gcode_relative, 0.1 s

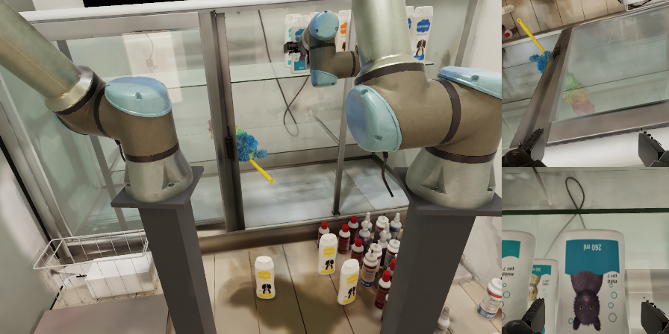R 644 -28 863, 92 18 -34, -19 98 0, 88. L 374 364 1096, 46 0 -89, 1 100 1, 88. Camera -566 2 1048, 86 14 -48, 12 -99 -6

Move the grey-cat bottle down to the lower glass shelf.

T1 G91 G1 X5.5 Y1.0 Z-0.2
